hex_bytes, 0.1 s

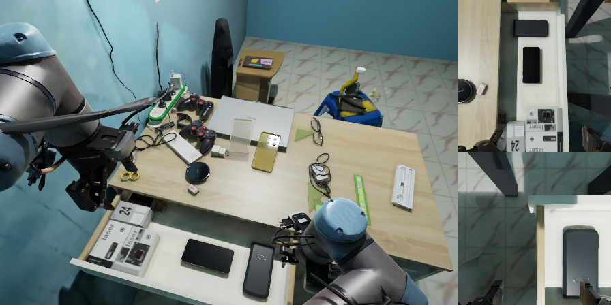R 192 702 175, 0 100 0, -97 0 26, 88. L -222 452 265, 10 100 -3, -26 0 -97, 88. Camera 762, 0 78 63, 100 -1 0

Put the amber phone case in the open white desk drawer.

82971976A800800800000800800800800800800000
